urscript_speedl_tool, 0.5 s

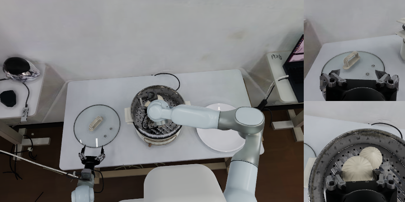R -28 1170 583, -13 86 49, 97 -1 26, 70. L -342 1277 407, -3 40 92, 99 12 -2, 90. Camera 1390, -2 88 47, 100 2 0

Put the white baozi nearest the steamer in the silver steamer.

speedl(in_tool([-0.019, -0.029, 0.055, 0.00, 0.00, 0.00]), a=5) # right
rq_move(85) # right
speedl(in_tool([0.000, 0.000, 0.000, 0.00, 0.00, 0.00]), a=5) # left
rq_move(0) # left
